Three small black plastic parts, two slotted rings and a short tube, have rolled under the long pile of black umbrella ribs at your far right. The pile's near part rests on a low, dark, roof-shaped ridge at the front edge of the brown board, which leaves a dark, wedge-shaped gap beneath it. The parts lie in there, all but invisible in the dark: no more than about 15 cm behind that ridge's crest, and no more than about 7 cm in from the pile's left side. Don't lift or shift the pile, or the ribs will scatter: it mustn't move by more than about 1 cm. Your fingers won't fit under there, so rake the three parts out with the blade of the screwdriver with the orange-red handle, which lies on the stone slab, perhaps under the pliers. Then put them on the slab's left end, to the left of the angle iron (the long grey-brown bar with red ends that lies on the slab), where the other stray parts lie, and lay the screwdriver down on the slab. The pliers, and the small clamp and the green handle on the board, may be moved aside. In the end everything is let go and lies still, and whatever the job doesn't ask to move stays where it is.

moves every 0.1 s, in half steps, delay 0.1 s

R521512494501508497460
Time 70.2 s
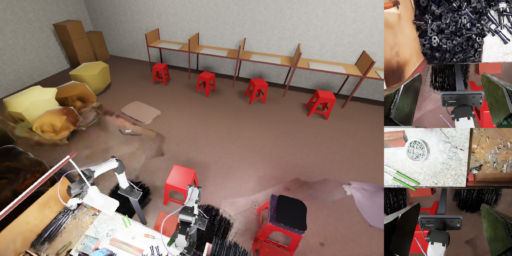C542 R327804390481590460408498540087 L491801320483586453408503539087

R542524486504518494460
R563536480506526493475
R571534479504534494500
R567530480502542495500
R564526483500546496500
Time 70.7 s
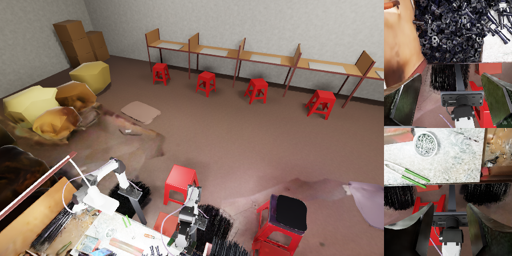C542 R339812386483594470412500548047 L491801320483586453408503539087

R564526482499548496500
R566532481500546496500
R566534481500548496500
R565536479502548495500
R563542475504548494500
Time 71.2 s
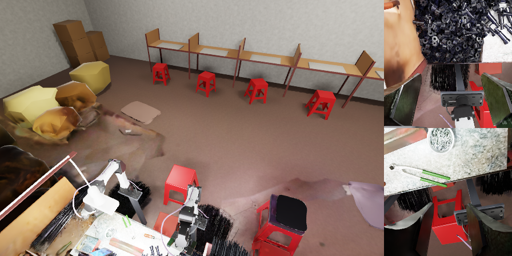C542 R354818382481595476424501565047 L491801320483586453408503539087

R563548475508546493500
R565550475508546493500
R566548476508546493500
R567546478508546493500
R567546480508544493500
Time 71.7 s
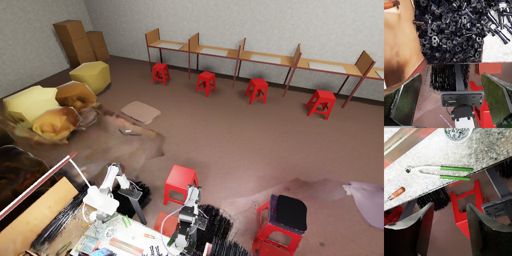C542 R369827377482597485441502581047 L491801320483586453408503539087

R567548480509544494500
R570548481510544494500
R572548481510544492500
R574546480510542492500
R577540478509542490500
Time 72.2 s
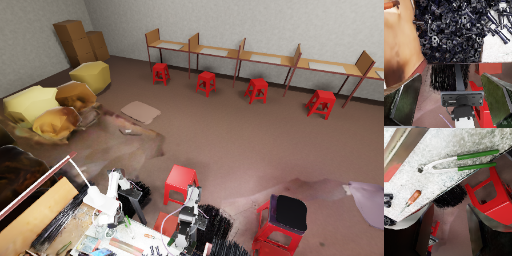C542 R383837371483598495460498592047 L491801320483586453408503539087

R579538478508542488500
R581538477506542487500
R580540479506540487500
R578544480508538486500
R577548478508538488500
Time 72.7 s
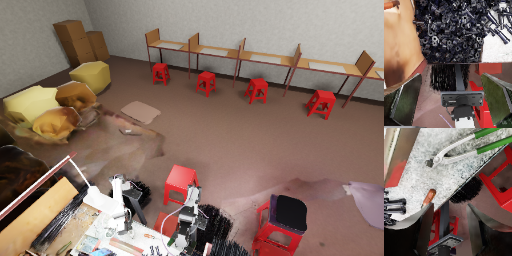C542 R397846366487599502480496598047 L491801320483586453408503539087

R574552480508536488500
R571554483508534488500
R552536490507526491500
R544534491505522491500
R538532494506520493500
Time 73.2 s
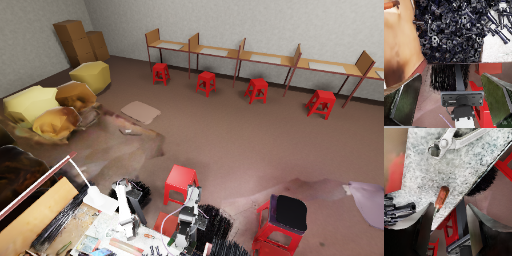C542 R407856362492600506496494600047 L491801320483586453408503539087

R537534496508518493500
R535534501509514494500
R529528504509512494500
R526524507507510495500
R523522508509510496500
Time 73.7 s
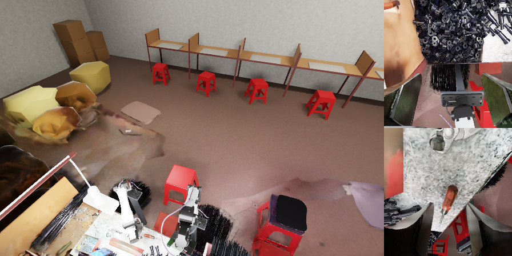C542 R412861359496600506504494600047 L491801320483586453408503539087

R521524511510508498500
R518526514512508497500
R520524512510508498500
R518520512510508498500
R515516516510506498500
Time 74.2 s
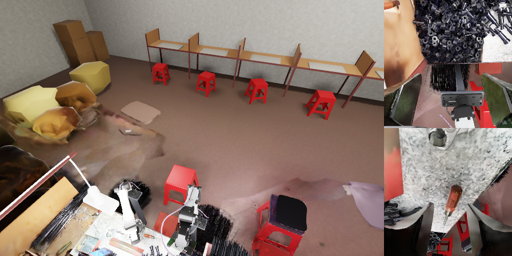C542 R414864358497600507507494600047 L491801320483586453408503539087

R513512516510504498500
R511508517508504499500
R509508518509504501500
R509508518509504501500
R509508518509502501500
